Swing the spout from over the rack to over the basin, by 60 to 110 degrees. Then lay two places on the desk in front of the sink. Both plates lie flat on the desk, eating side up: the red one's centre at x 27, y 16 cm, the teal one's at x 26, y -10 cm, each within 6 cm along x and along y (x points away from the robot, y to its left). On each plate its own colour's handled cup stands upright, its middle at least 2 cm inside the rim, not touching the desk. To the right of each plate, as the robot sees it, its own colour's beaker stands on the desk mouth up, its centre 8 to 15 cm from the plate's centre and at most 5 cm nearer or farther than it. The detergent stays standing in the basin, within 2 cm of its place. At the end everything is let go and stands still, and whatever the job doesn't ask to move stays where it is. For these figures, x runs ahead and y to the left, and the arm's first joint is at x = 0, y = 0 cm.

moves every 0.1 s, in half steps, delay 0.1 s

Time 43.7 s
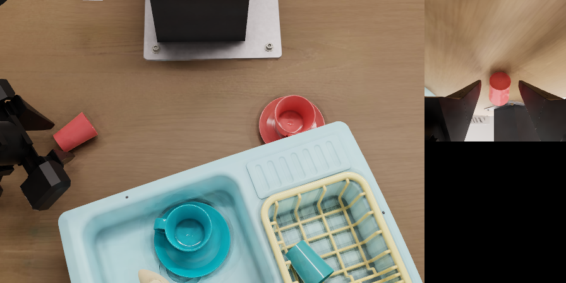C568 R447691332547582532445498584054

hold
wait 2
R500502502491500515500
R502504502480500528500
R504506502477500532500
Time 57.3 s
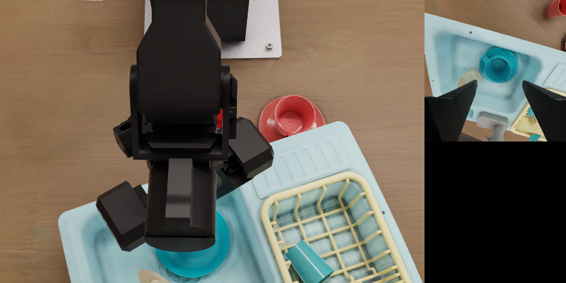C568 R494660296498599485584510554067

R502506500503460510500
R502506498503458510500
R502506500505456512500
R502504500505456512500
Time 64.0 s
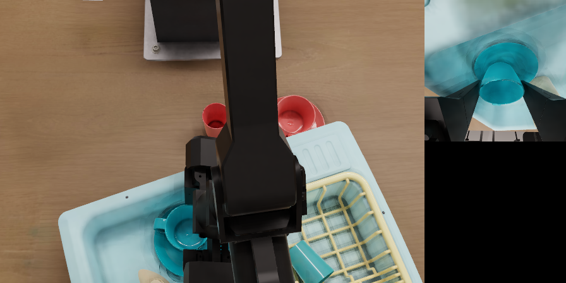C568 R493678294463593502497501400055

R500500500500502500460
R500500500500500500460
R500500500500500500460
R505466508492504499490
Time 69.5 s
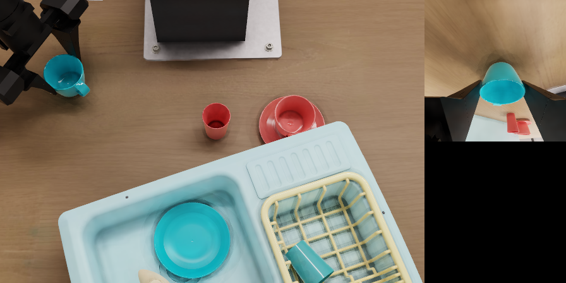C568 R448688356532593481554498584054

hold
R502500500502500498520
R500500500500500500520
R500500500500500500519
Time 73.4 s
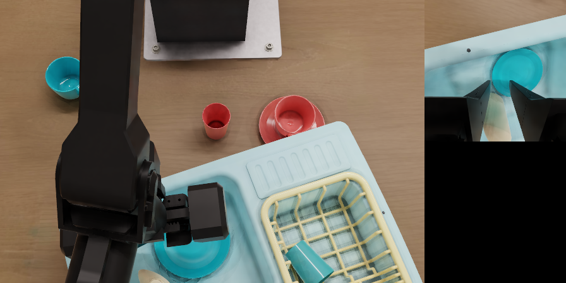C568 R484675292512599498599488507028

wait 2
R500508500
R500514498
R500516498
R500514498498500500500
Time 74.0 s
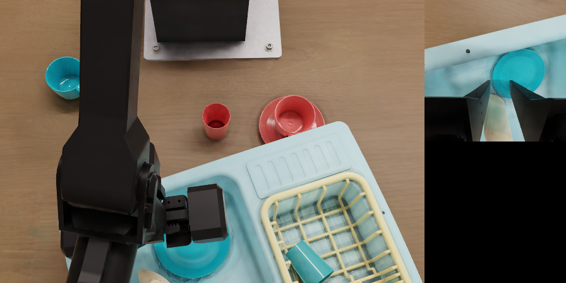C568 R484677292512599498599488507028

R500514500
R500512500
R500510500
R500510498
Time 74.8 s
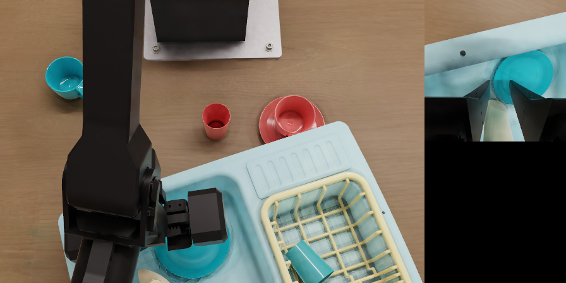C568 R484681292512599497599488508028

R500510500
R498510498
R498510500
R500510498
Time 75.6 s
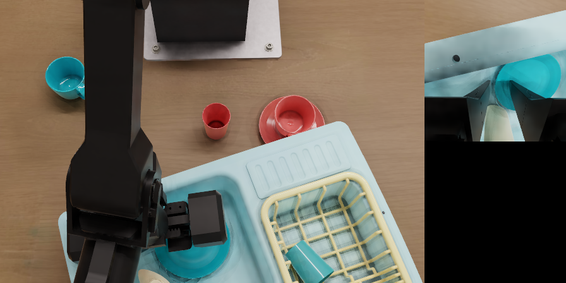C568 R484684292512599496599488508028

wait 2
R500502498
R500504500
R502502500500500500472
R500502500500500502472
R500500500500500502483
R502504502500500500486
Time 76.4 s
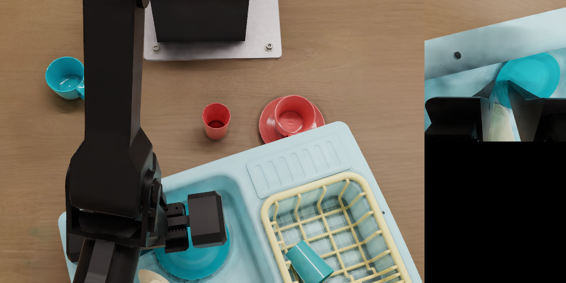C568 R483684291512599495599489508014

R500504502500500500486
R500504502502500500486
R500490504
R500476502
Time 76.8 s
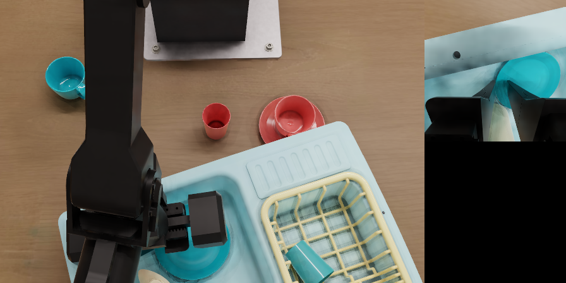C568 R484683291512599495599489508014

R500464502
R500460500500500500489
R500434502500500500491
R500408502500500500493
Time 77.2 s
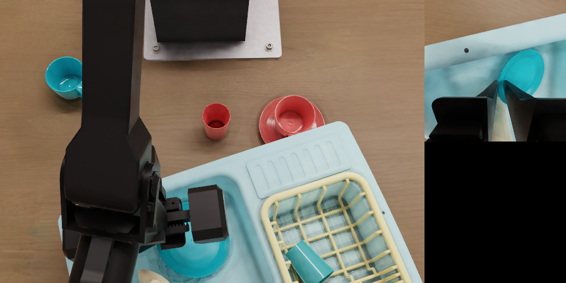C568 R484676291512599496599489509006

R500394500500500500495
R500394502
R500436500
R500478500
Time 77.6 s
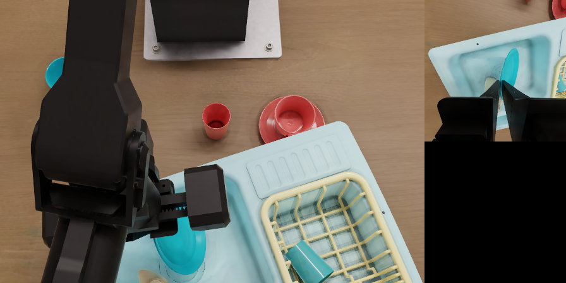C568 R484657291512599497599489509002

hold
hold
hold
R493492511
R479474534508498495498
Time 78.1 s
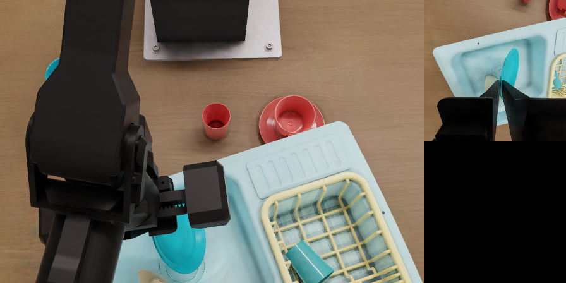C568 R484655291512599497599489508002

R463448565513494491498
R457426588517492487498
R464422591515492483498
R475430582513494483498
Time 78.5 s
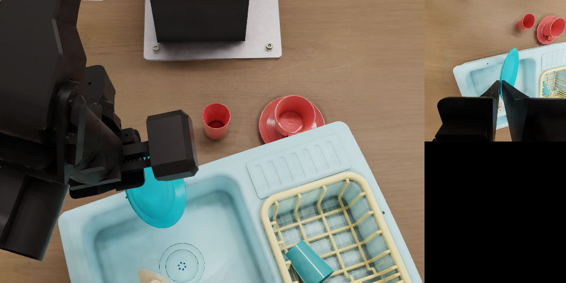C568 R476644304518598506598481511002

R487454555507496489498
R494478523
R498494502
hold
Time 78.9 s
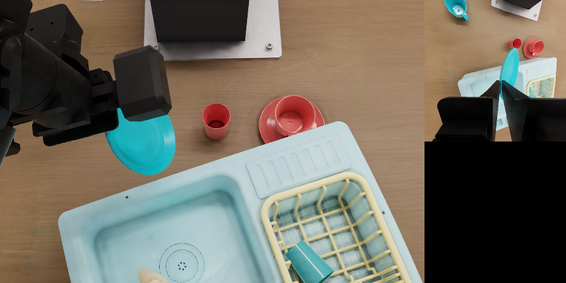C568 R474636314525596511596474512002

hold
hold
hold
R494510501502500496498
R474538502505498490498
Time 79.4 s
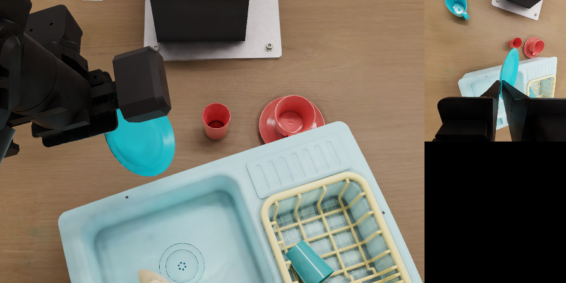C568 R473636313525596510596474512002

R451574508510496479498
R433608520509494469498
R427630536507494461498
R430636550502496458498
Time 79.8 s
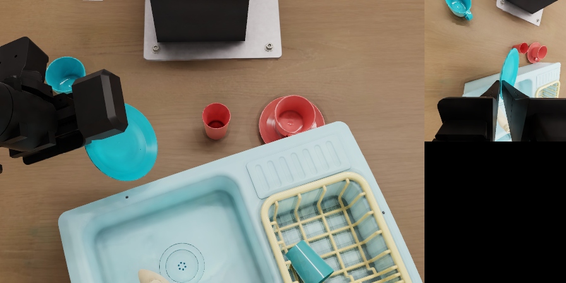C568 R463653317540590516590458512002

R441634561498500458498
R459620562495502460498
R474594552491504469498
R489558533492502481498
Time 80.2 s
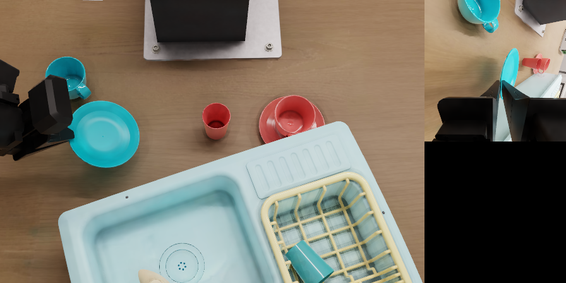C568 R454679329564575515574434513002

R495524512497502492498
R498504500
hold
hold
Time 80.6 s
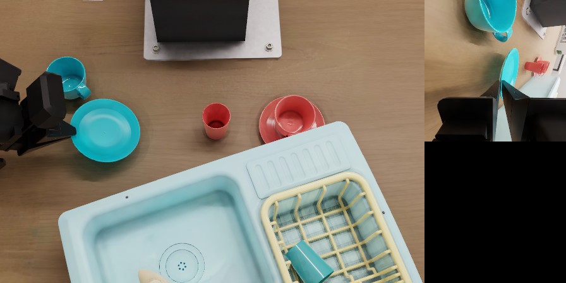C568 R453684332569571512570430514002

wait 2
R508508503
R514516505502502500498
R516520505504502498498
R514518505504502498498
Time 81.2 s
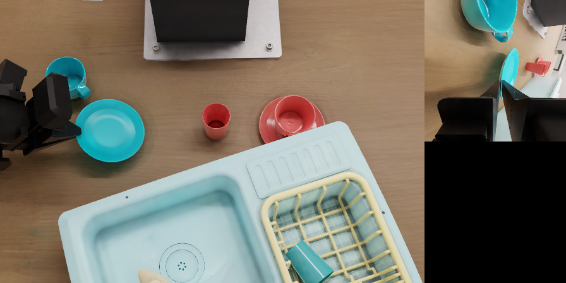C568 R455685332569571513570430513002

R510512503
R508508501
R508506501
R506506501
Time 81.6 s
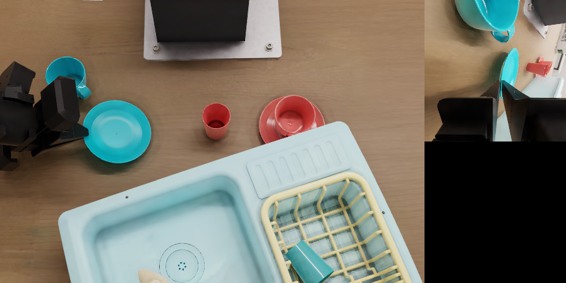C568 R457688333570570513569429512002

hold
R500500500500500500518
R500500500500500500518
R500500500500500500515
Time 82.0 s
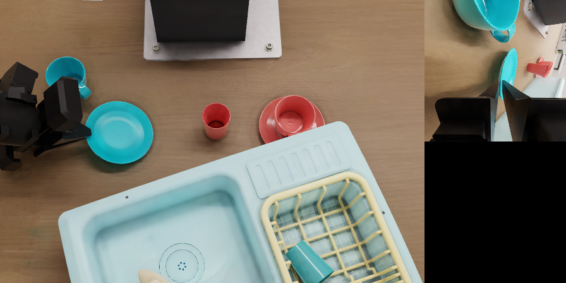C568 R457688333570570513569429512013

hold
hold
hold
hold
R492474499500500504500
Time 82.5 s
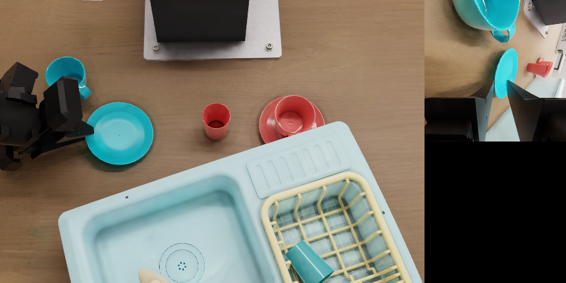C568 R457688333570570513569429512019

R482450498501498508500
R484452499500494518500
R492468501498492526500
R500486502499494516540
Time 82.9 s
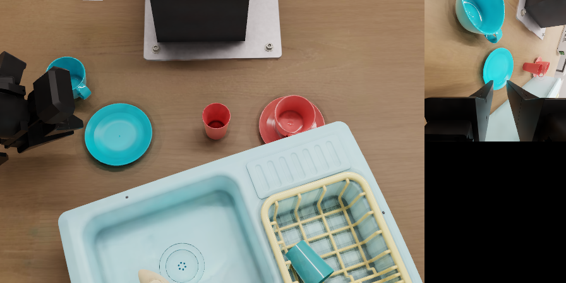C568 R455681332563576514575435514019

R500496500501498506540
R500500500500500500533
R498500500500500500511
hold
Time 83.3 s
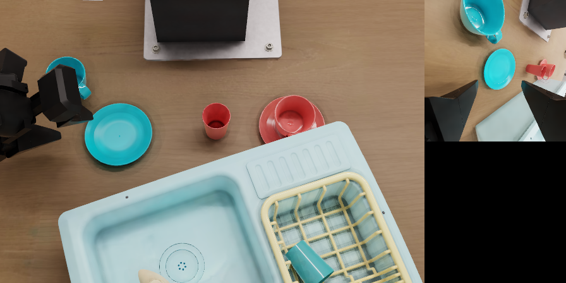C568 R454680332559579515578439515065

hold
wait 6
R500502504500500502500
R497504510499498510500
R494508521500494518500
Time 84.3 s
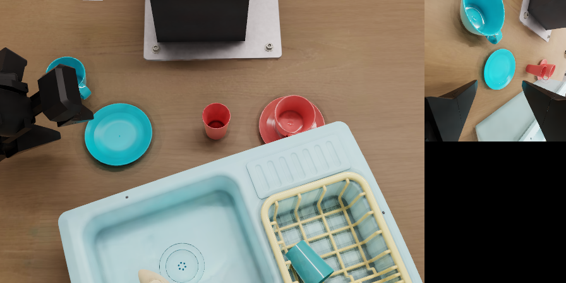C568 R454680333558580515578440515066

R491510531500492528500
R489510539501492534500
R488510543499494540500
R488508547500494542500
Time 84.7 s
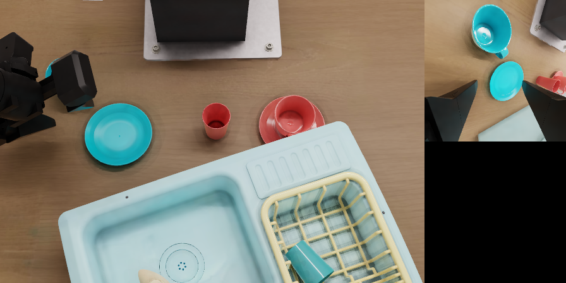C568 R453681339540590518588457520066

R488506549500496542500
R488502547500498542500
R492500545499500538500
R493498539499500532500
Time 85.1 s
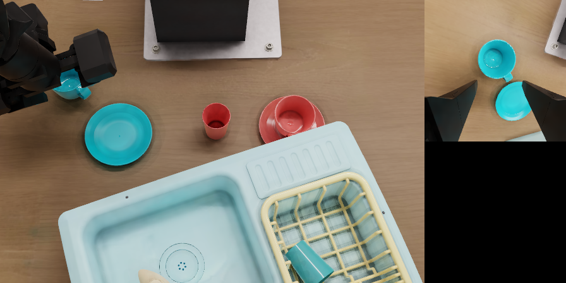C568 R450682349512598518596484523066

R497496530498500524500
R498498518499500516500
R499500508501500508500
hold
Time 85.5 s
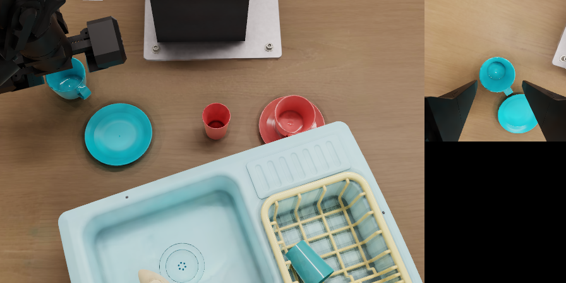C568 R449681354497598517597499523066

hold
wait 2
R498510502
R497522506
R497526506
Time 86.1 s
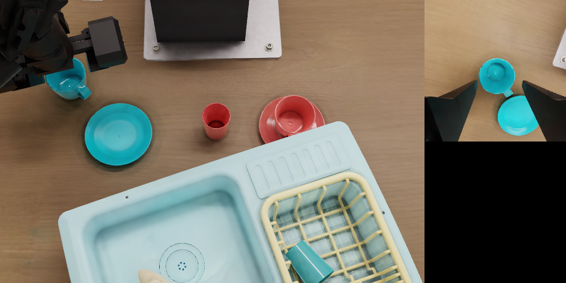C568 R449683354497598518597499523066

R497524506
R497520506
R497518506
R496518504
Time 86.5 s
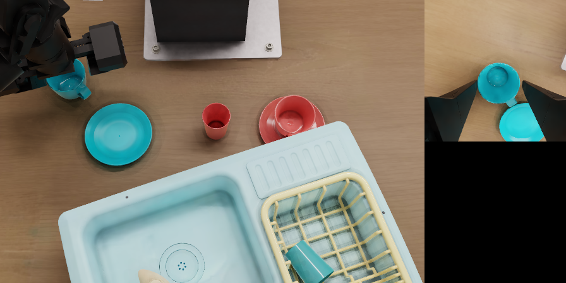C568 R449687356497598518597499522066

R498514502
R500512504
R500508504
hold
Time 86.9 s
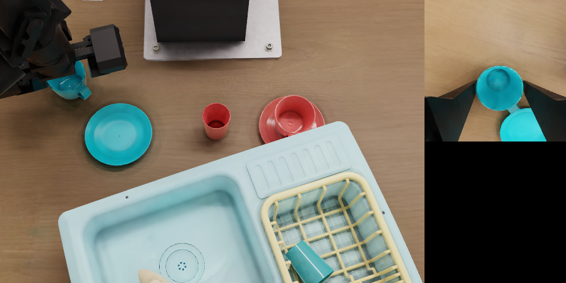C568 R448690356497598518597499522066

R500500500500500500460
R500500500500500500460
R500500500500500500460
R500500500500500500460
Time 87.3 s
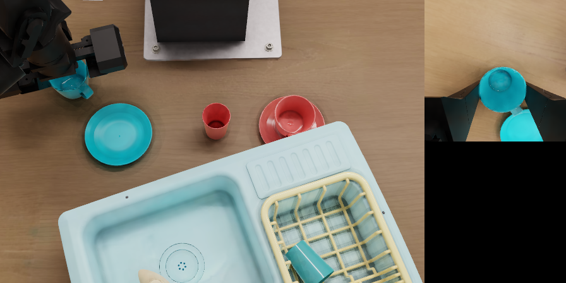C568 R448690356497598518597499522053

R500500500500500500460
R500500500500500500460
R502476496
R503450492
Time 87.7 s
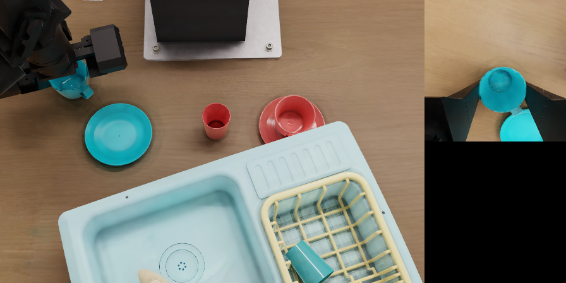C568 R448689356497598517597499522053

R501462492
R500488498
hold
hold
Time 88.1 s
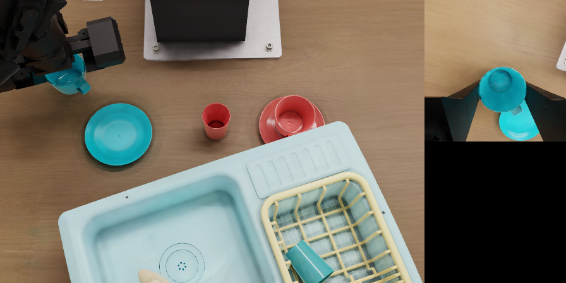C568 R449684355497598518597499523053

hold
R505500488
R523498460
R546496428500500498490
R569494410
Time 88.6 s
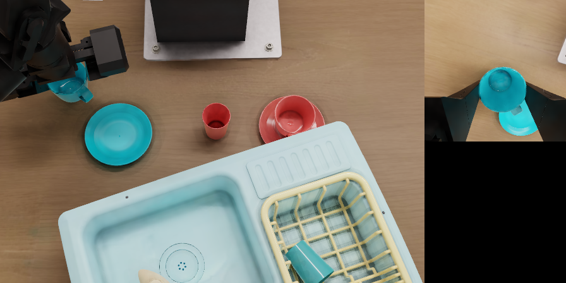C568 R451684350496598518597500523053

R579494411
R576496427502502500490
R552496455
R523498482
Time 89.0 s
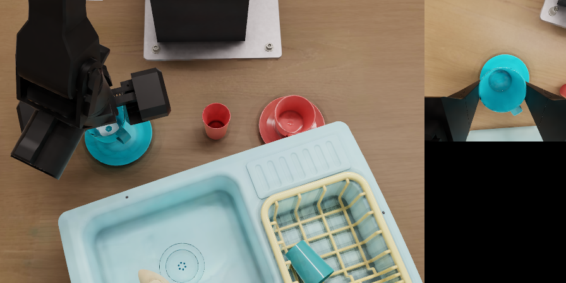C568 R465683334497598518598499522053

R504500498
hold
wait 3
R500512502
R498524504
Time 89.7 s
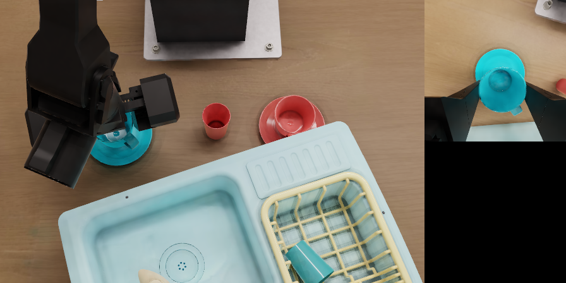C568 R467683333497598519598499522053

R501530508
R501524506
R501518506
R500512502
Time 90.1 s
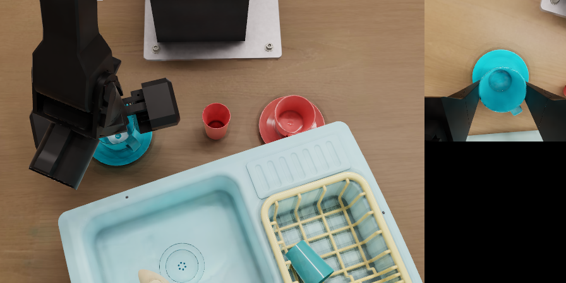C568 R467688334497598518598499522053

R500506502
hold
R500500500500500500520
R502500500500500500520
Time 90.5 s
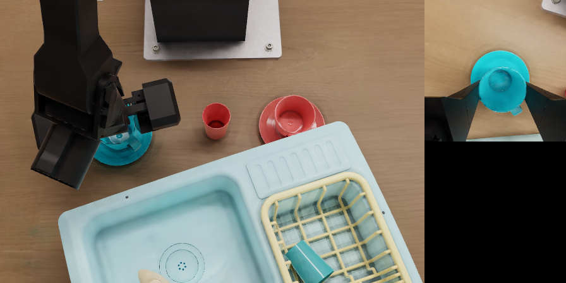C568 R467689335497598519598499522053

R502500502500500500520
hold
hold
hold
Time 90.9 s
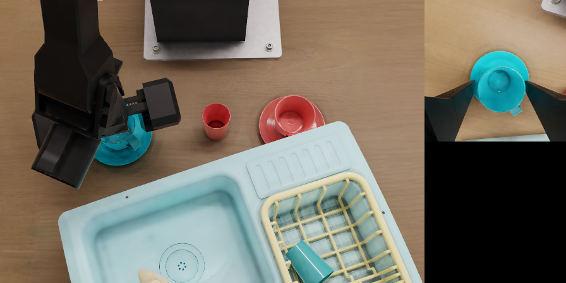C568 R467689335497598519598499522073

hold
R503462492
R505424486
R526406472501488508500
R547410464499478514500
R559412457498472518500
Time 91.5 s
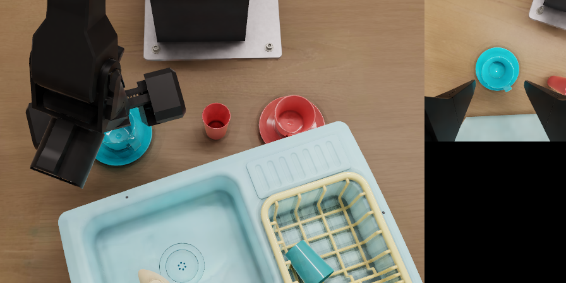C568 R470675331493598519596502527073

R557410457498472518500
R559410457500472520477
R559410457498472520477
R559410457498472520489
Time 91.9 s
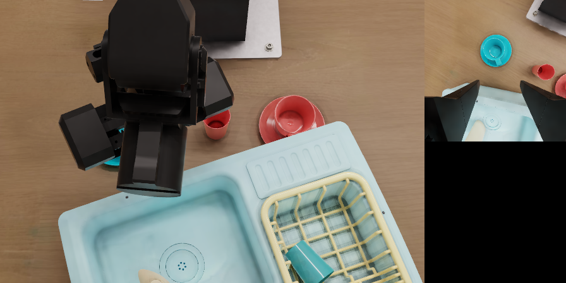C568 R481657321476596514588515546050

R559412457498472520509
R536446473499484512500
R509482491500494504500
R498502500
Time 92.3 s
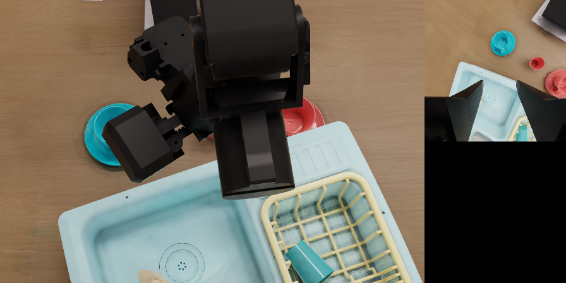C568 R490644315464593509578524558048

hold
hold
hold
hold
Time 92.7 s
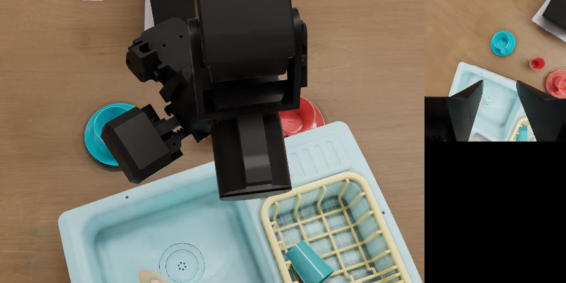C568 R490644315464593509578524558048

R503500492
R520506472498500498500
R542512446496500498500
R566522426494500499500
R583532415492500499500
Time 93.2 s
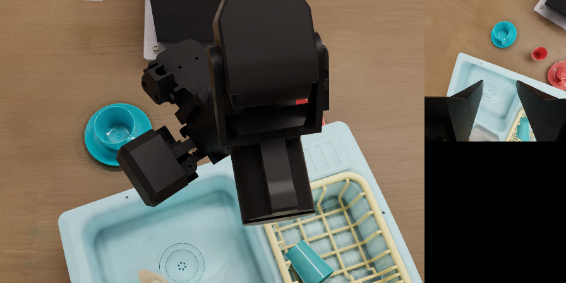C568 R496646307465593507578525558048

R599544413492500497500
R611552418492500497500
R615558432494500497500
R610562446494500497500
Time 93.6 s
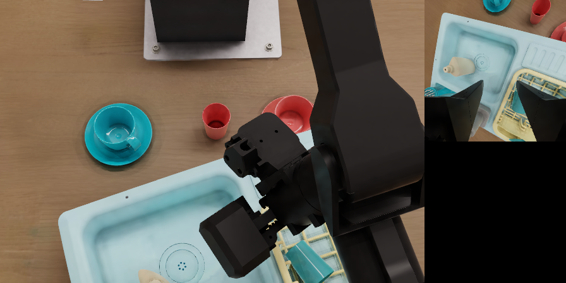C568 R516655290466594502578527556048

R597558462494500497500
R574546476
R547528486
R518512494
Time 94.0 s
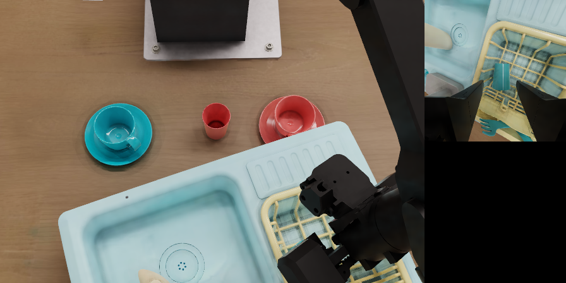C568 R533666284468595499578528555048

R504502500
hold
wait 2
R498514500
R496524500500496502500
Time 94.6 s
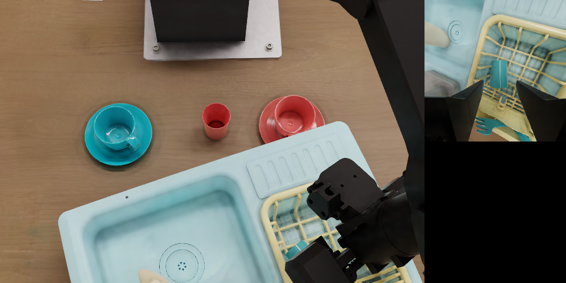C568 R534667283468595499579528555048

R496528502
R498526500500496502500
R498522500
R496520500500496502500
